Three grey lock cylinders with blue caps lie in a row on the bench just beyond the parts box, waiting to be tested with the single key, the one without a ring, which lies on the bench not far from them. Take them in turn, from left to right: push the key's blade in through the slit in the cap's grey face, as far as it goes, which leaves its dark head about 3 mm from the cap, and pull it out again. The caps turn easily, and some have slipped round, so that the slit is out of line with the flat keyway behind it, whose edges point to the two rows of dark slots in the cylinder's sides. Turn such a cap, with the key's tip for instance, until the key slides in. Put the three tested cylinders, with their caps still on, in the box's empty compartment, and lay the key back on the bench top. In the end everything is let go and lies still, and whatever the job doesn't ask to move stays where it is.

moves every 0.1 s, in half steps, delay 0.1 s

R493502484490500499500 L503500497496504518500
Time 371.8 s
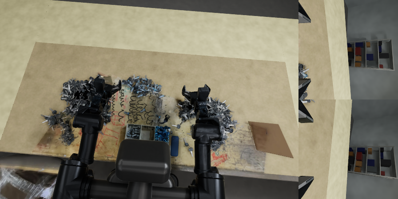C568 R565756380496527596600497505107e565754244 L451756389523526594597501476107e424755257

R486506469482500498500 L504500493491508534500
R478502452473500496491 L511490489488516554489
R472508438463500494491e525492517 L514490486485524568489e406452576
R465500433460498494486e521492535 L520482486484532575484e397428601
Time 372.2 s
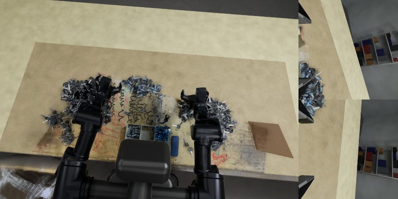C568 R562759371497544590600497505103e565754245 L451758387520541589591526468102e415750264

R469496432460498491491 L517484486481536578490
R471490431463500494488 L518482487480542576487
R473490467479498498492 L510482496490526544491
R493502445468502493495e592460550 L504482499490526544494
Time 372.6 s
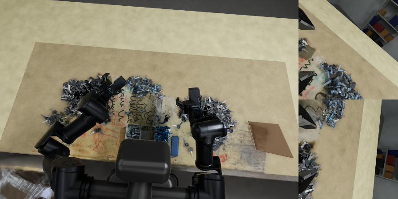C568 R554761360497564577600496508088e568752253 L454757383515562577559557443085e398732285

R489506421455502491491e592450559 L510496485477542559491
R479506399442500490492e665402556 L506482492478552569492
R477512382432500491485e710352562 L500480492477554562486
R487530361417504487489e717314572 L504484487473558558490
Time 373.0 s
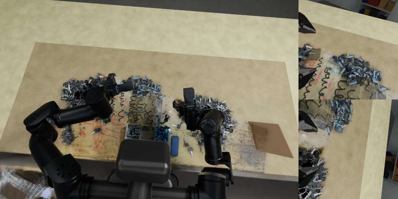C568 R547761354495572569599496511077e580746259 L457757378510579560514559420074e393710300

R505562346404508482479e683312575 L502486479471556537483
R526588345401512477485e634330570 L504490468469552520487
R539590372415514477479e580376553 L503498455468538496481
R530572411441510483487e534428537 L510502448466526477487
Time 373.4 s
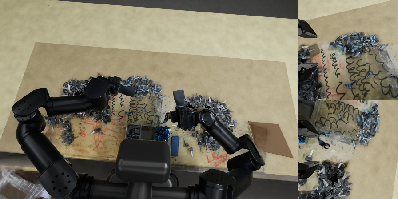C568 R538768334494594533599501514054e602726269 L460757371512592536469538413054e389691304

R509542460472504491486 L510504445468516467483
R492524480484500498492 L512506444469514463488
R492512489492500500495e501482516 L509508449472510466486
R496504496e510470516 L503508458476508470491
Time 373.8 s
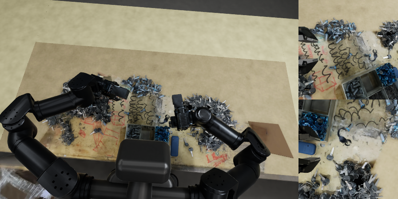C568 R540776324500599510599499511038e605718274 L463757359537592511463525410035e382692297

R506496503 L504508468482506479491
R506496503 L502508476487504484495
L501504487494502491500
Re506484506 L497502497
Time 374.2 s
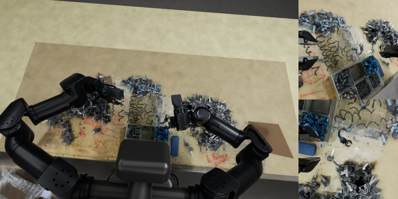C568 R540776324501599510599498511038e606715275 L465759353550586498462520410025e379694293

Re506484506
R504498501
hold
hold
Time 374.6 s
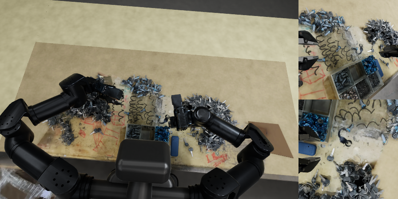C568 R540776324501599510599498511038e607713276 L465759353551586498463520409025e379693293

Le500470508
Le504442516
L493498504e508428520
L494496506e513426521
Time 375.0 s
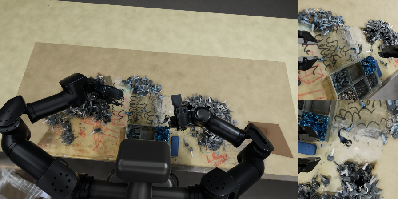C568 R540776324501599510599498511038e607713276 L465759352552585498464520409025e379687294

L496496504e517428520
L493498504
L493498504
hold
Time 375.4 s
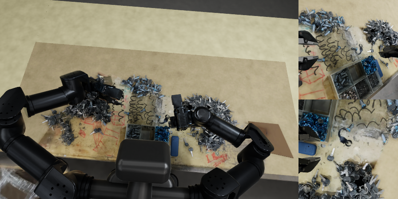C568 R540776324501599510599498511038e607713276 L465759352551586498463520409025e381677297

hold
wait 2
R501506504499480499500
R503510506496462496500
R504514516494442494494
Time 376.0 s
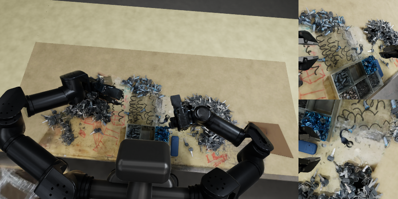C568 R540777324500600509598498521038e606713278 L464759353551586498463520409025e381676297

R503516520494426494494e463468565
R504518524496418496492e453472566
R507514527497412494495
R501516524494412497493
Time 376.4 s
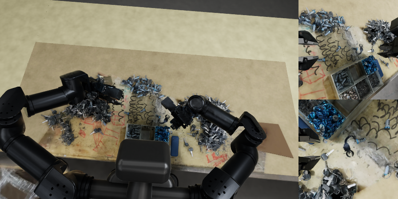C568 R542782326500600504573497568030e599708288 L464759353551586498463520409025e381676297

R500516520494406497495
R506536517493414496495e497404540
R508552514493418496500e494412537
R514554509494436494500e491438528
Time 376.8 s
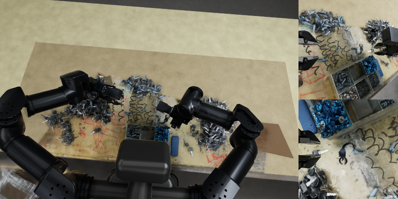C568 R540788329497600502545499589024e596703294 L464759353551586498463520409025e381676297

R516552499496458493500e490470518
R513528493497486494500
R501506501
R499500504
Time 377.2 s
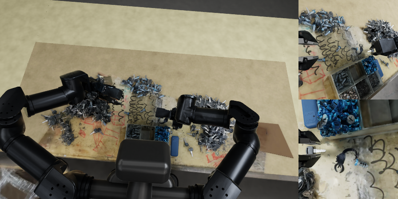C568 R542795329499600499523501597023e595696297 L464759353551586498463520409025e381676297

R499500504
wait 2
R499506504501502499500
R501512504
R500512500500504500500
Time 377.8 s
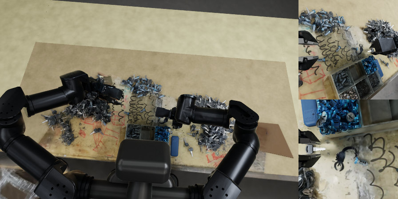C568 R543796330500600500524500597023e595697297 L464759353551586498463520409025e381676297

R499514499
R497516497
R499512499
R500512497
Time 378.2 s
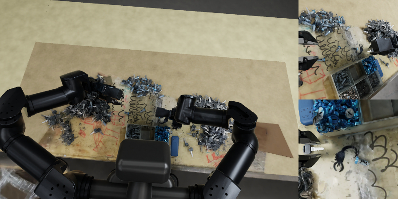C568 R543798330500600500525500597023e594698297 L464759353551586498463520409025e381676297

R500512497
R500514497e493496507
R500514500e493496507
R503510503
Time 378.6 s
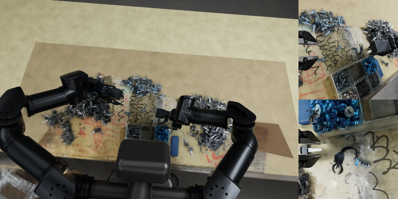C568 R542800329499600500525500597023e594699297 L464759353551586498463520409025e381676297

R500500500
hold
hold
hold
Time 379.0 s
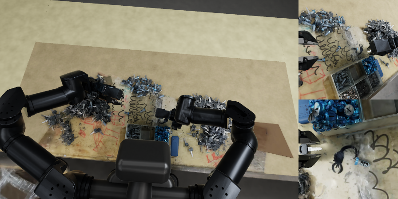C568 R542801330500600500525500597023e593698297 L464759353551586498463520409025e381676297

hold
R499500499
R499500499499500501477
R500500500499500501477
R501500504500500500487
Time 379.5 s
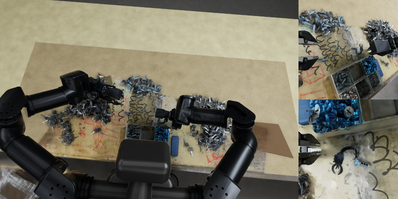C568 R542800329499600499525501597011e593698297 L464759353551586498463520409025e381676297

R503500503501500499493
R503500503501500499493
R501500501500500500493
hold
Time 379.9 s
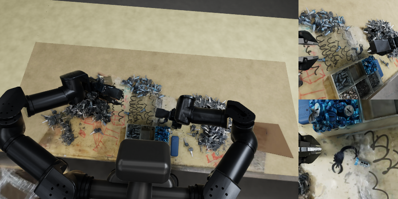C568 R542800330500600500525500597009e593698298 L464759353551586498463520409025e381676297

hold
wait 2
R491498511
R483496523
R471496534
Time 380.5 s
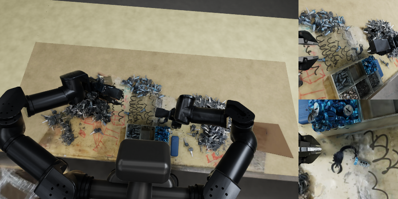C568 R542800330500600499525501597009e592698298 L464759353551586498463520409025e381676297

R467496541
R473498532
R481502521
R491502508503500500529
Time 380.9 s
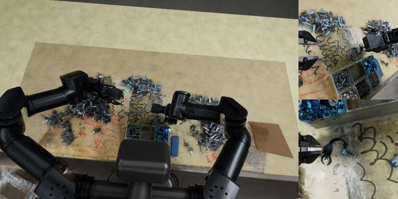C568 R537800336500600499525501597009e587698302 L464759353551586498463520409025e381676297

R497500503501500499529
R499500499500500500522
R497500497500500500506
hold
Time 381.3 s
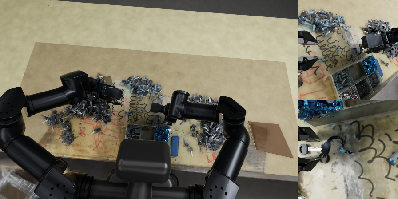C568 R536800337500600500525499597035e586699302 L464759353551586498463520409025e381676297

hold
hold
R513500496
R527500493
R540500492
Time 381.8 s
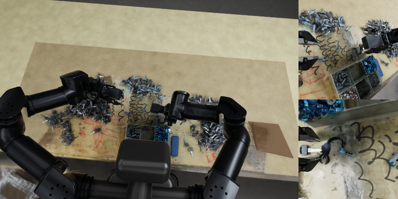C568 R537800337500600500525500597035e587698302 L464759353551586498463520409025e381676297

R541500493
R525500497500500500464
R511498500500500500464
R504498501500500500476
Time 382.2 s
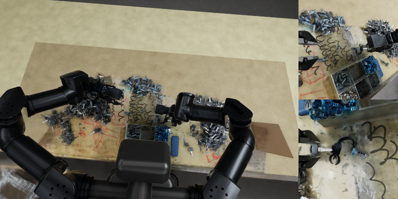C568 R542801335500600500525500597025e591697299 L464759353551586498463520409025e381676297

R504500501500502500476
R504500501500502500476
R504500501
hold
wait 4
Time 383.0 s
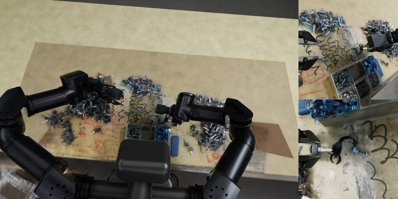C568 R543801335500600500525500597025e591696299 L464759353551586498463520409025e382676298

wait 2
R499474501
R499446501
R491414508506486506490 L513496493492486500500
R486398508510472513490 L524492485483472497500
R477414511518450521490 L543484475475460497500
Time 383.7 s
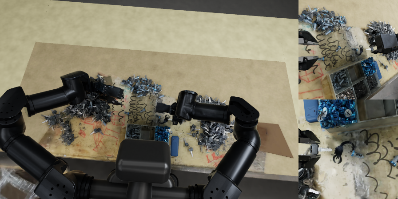C568 R541789335496600500519501598025e595690298 L466759352551586498470516406025e382676298

R470434510525434528490 L551482472468448496500
R472450497530430527490 L561478468463444494500
R472456497535432527490 L561478465460442494500
R469458497539432526490e551500438 L560480464459442495500
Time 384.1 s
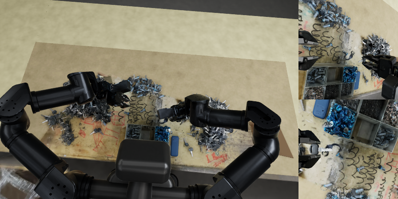C568 R533776337473595513474480594025e606680289 L476755346555583498510491401025e386675302

R470460498542434523490e541508445 L560480466459440495500
R466462497547438522490 L558480468456440495500
R467466498549440519490 L557482466455442494500
R466464500555442516490 L558488468456444495500
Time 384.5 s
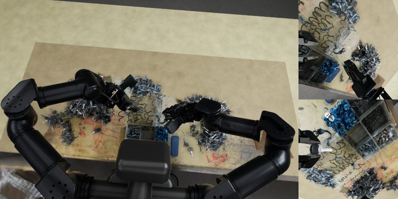C568 R525767337448582524441445559025e614680279 L489750338560580498550461423025e391676306

R465460504559446515490 L561494465455444497500
R467468501554456512490 L558520471467462498500
R470474504548464509490e504514493 L554544478482480498500
R470496507528480506490 L543546483490492499500
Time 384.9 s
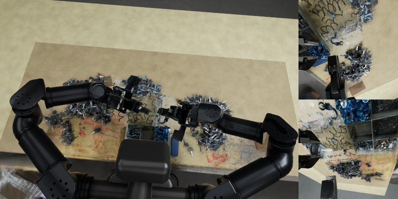C568 R517759338431564532434425507025e615681277 L501750334563578499569443455025e394680309

R467516513510494504490 L530540487
R476516507 L514524497
R487506499 L506510497
hold
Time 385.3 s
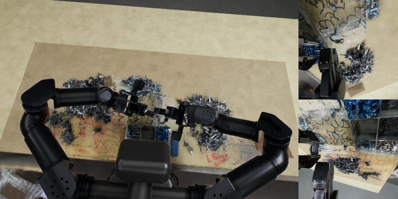C568 R513760339427560533436423497025e614683279 L506756332563578497570442458025e398683312

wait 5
L508512500
L518522502
L521526499500502500493
L521526499500502500493
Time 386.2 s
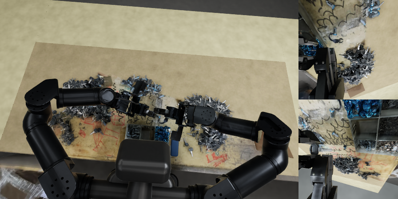C568 R513760339427560533436423497025e613683280 L509759332563578497570442458024e400685313

L516520499500500500490
L510514499500500500494
L504508499500500500483
L501504499500500500486
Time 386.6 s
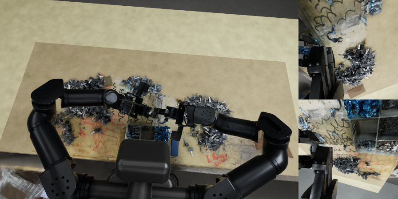C568 R513760339427560533436423497025e613683280 L512763332563578497570442458011e403687314

L500500500500500500493
L503496497
L503496497
L503498497
R500500500500500500517 L503498497
R500500500500500500517 L503496497
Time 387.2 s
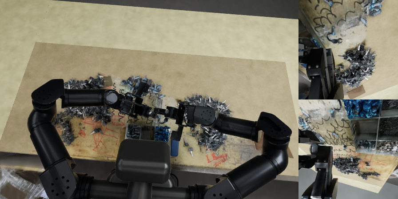C568 R513760340427560533436424497025e613684280 L511763332563578498570442458003e403687314

R499500499500500500515 L503496497
R500500500500500500505
hold
hold
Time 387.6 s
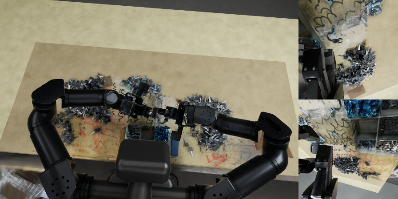C568 R512760339427560533436423497041e613684280 L512763332563578498570442458002e403687314

hold
R500502500483514508500 L497502503514518500499
R500502500466530517500 L491506506530536499499
R501504501447546527500 L486510514544554499499
R501504501438558534500 L481514518554568500499
R501504501433562535500 L484512524559572500499
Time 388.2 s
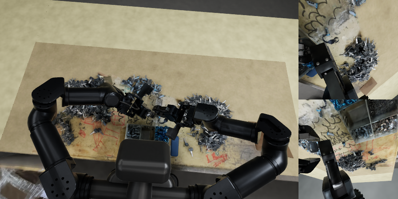C568 R512760340427558535452419535041e614686279 L510764334564577497550456426002e405684315

R500506497430562538500 L487510524561574499499
R499504499433562538500e506532480 L491506523558572499499
R501504499433560535500e506532483 L494504523557572500499
R499504496442552532489 L498502518550562499499
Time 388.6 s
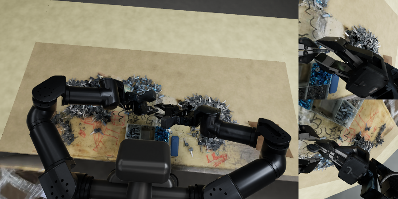C568 R512761341428557539500444583041e615691276 L508766339563578497500496400002e406681315

R500504500453544527489 L498502516541552499499
R501504499469528517492 L497504511527534499499
R501502499480518511500 L497504511517520500499
R503500500490508504500 L497504506507508501499
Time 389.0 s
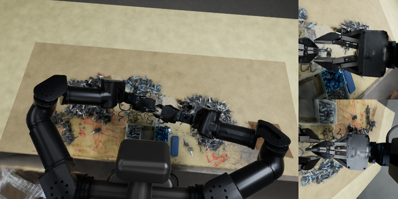C568 R511761340429558541532473591031e615694275 L509766342563577497468522408002e406679316

hold
hold
hold
hold
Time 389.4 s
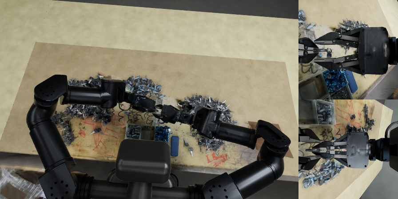C568 R511761340430558541534476591030e615694275 L509766342563578497466524409002e406679316

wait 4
R501498499500500500488
R503496497500500500488
R500498497500500500491
hold
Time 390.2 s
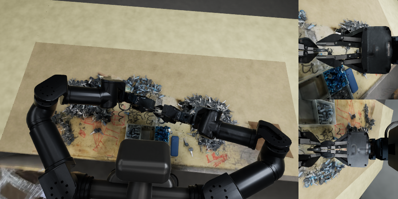C568 R512761340430558541534476591020e615694274 L508766343563578497466524409002e406679316

R499500499500500500481
R499500499500500500482
R499500499500500500491
R497500497499500501495
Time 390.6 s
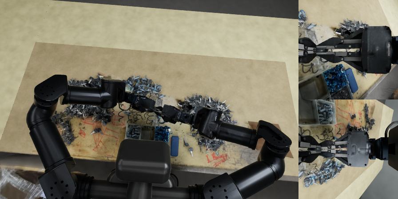C568 R512761340430558541534476591006e616694274 L508766342563578497466524409002e406679316

R499500499499500501495
R499500499500500500495
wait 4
L500498500500500500528
L500498500500500500528
